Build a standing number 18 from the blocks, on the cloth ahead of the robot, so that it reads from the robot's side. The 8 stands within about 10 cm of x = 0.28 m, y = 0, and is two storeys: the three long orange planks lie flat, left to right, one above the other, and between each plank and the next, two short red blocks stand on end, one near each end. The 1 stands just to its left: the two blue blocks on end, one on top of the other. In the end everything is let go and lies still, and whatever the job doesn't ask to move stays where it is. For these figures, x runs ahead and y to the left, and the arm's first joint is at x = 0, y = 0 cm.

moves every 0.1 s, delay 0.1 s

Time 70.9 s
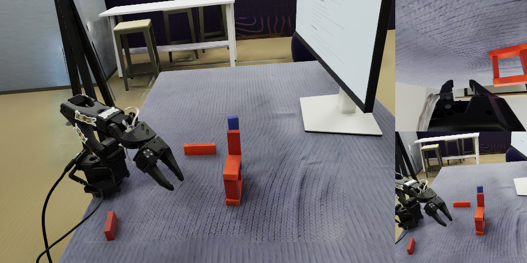C530 R473598367553572456566498575025

R444515483527532523500
R448515492528531519500
R451515498528529516500
R460513502524525511500
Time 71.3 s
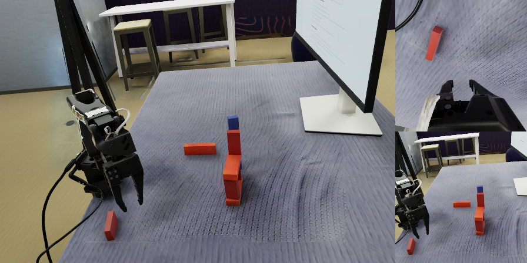C530 R451605363511597478592499540025

R469511504520521508500
R479510504514514505500
R487510503509510503500
R493506502505505501500
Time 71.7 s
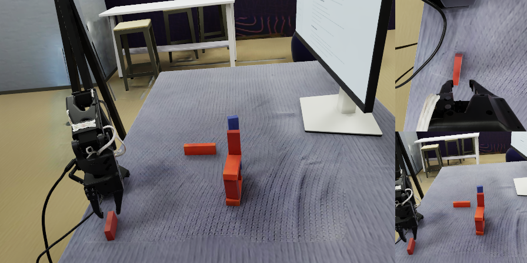C530 R442609365500600499598500520025

R496502500
R498500499
R498500499
R498500499
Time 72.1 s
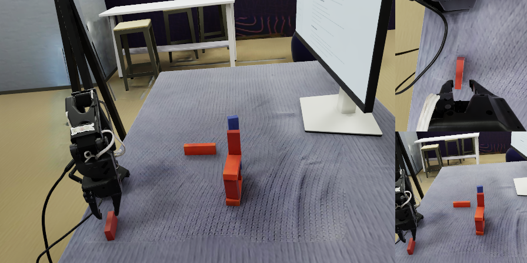C530 R441610365500600500598500519025

R498500499
hold
hold
hold
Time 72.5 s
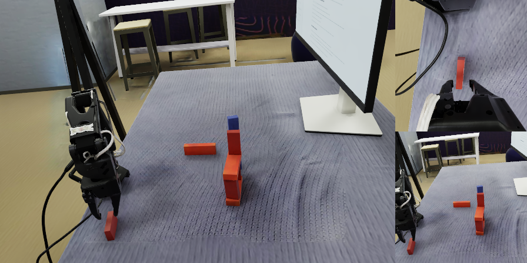C530 R441610365500600500598500518025

R499507499
R498515500500501500500
R499517501
R499517503
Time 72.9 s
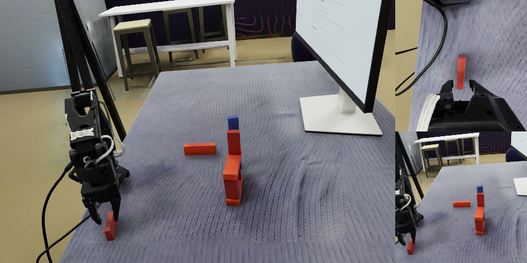C530 R441614364500600499599500516025

R499513503
R499509503
R498505502501502500494
R497502502501503500494
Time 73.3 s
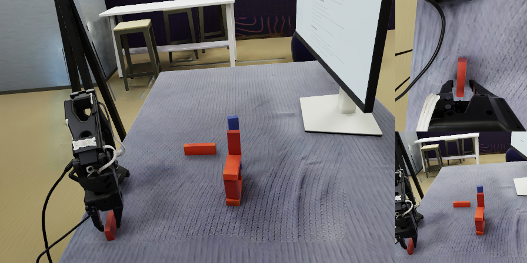C530 R440617364500600499599500516024

R496501502501503500477
R496501502501502500480
R497501502501501500489
R499501502501501500489
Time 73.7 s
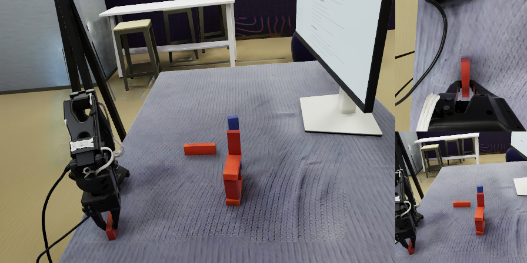C530 R439617364500600499599500512012

R502492502499499500489
R504483501498496500490
R520476491484487496490
R535472481471479492490
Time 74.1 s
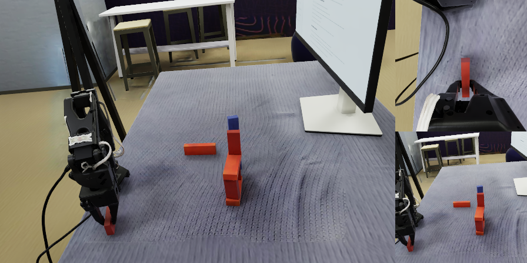C530 R441612363502600492599500517012

R548472484466473487490
R555474488465471484490
R559474497467471481490
R560473504469471479490
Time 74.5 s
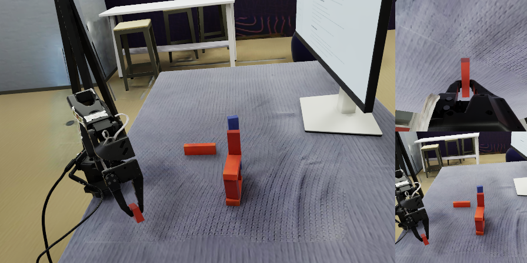C530 R464599356536579450584496554012

R559474512472473478490
R556476518475475477490
R551481523480477478490
R545489527484479481490
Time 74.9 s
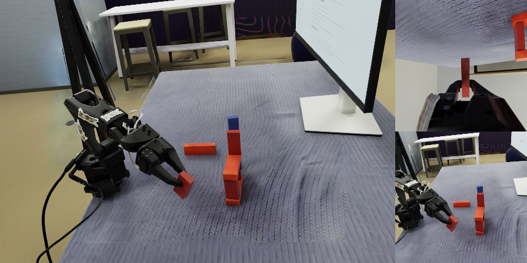C530 R487587361576536446559498581012

R539494529488481483490
R534498531490483484490
R526501528493486488490
R521504524495488491490
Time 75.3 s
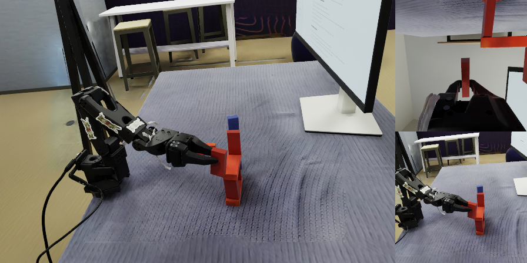C530 R501586372592509462538499592012

R514503517496492493490
R508505512498495497490
R504502507499497498490
R502500505
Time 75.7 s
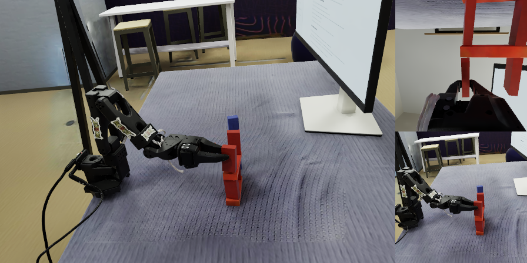C530 R505588376595502468532500595012

R502498504
R502498504
R502498504
R502499504
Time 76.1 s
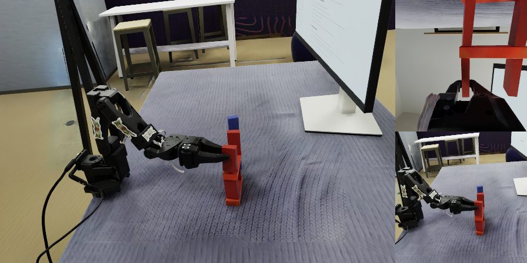C530 R505588376595502468532500595012

R501499503
hold
hold
hold
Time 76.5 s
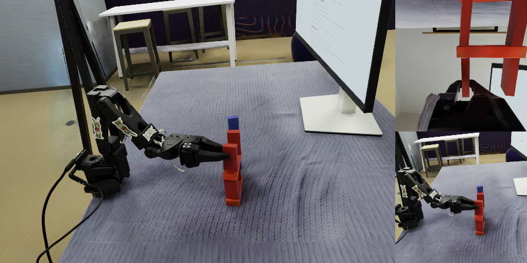C530 R505587377595501469531500595012

hold
R499502501
R498504502499499499490
R499508502
R499509501
R499507500
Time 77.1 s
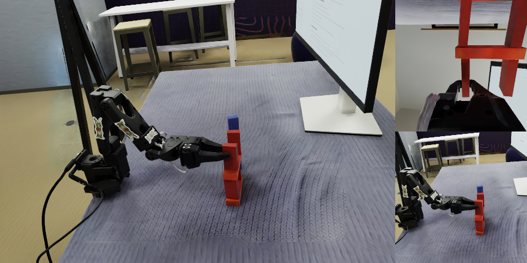C530 R505588378595498469531501595012

R499505500
R499504500500500501515
R500503501500500501515
R500502500500500501512
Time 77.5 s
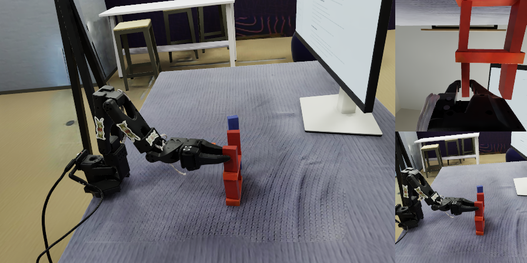C530 R505589378595498470530501595023

R499502500
R499503500
R499503500
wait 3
R499499502
R499499504500499500500
R492496506
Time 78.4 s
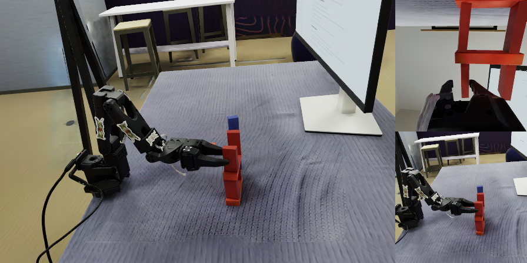C530 R505590378595499470530501595025

R485491506
R485493510503498503500
R488498513505496507500
R493502520508493512500
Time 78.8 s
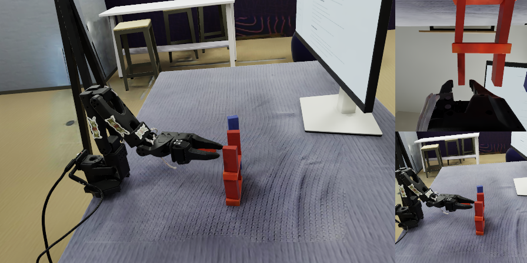C530 R500586382596503473527501596025

R497508524512491517500
R499509528513491519500
R500509529513491521500
R500508532513491524500
